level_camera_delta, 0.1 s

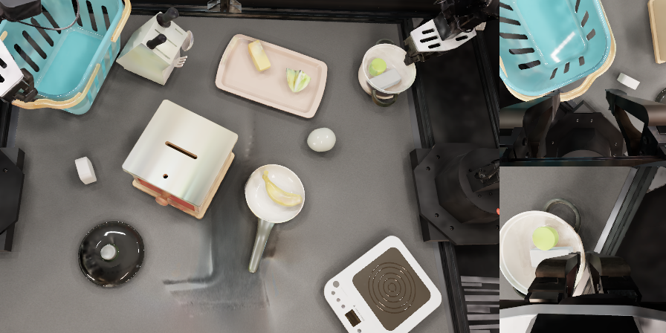R 415 730 485, -19 98 11, 91 13 40, 4. L -302 593 314, 11 99 13, 74 1 -67, 52. Camera 781, 9 95 30, 100 -10 0

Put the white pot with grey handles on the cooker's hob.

R499478496500499500496 L500500500500500500500
